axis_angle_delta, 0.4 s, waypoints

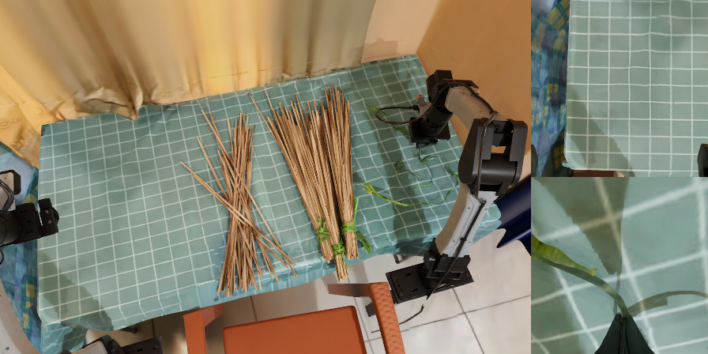R 358 -518 37, 0 1 -100, -30 -96 -1, 2. L 278 453 291, 44 2 -90, 2 -100 -1, 98. Camera -99 68 1037, 42 -11 -90, -26 -97 0

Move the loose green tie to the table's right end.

right position: -0.4 -0.3 -0.1; rotation: -0.09 0.83 0.55 1.1; gripper: 0.0
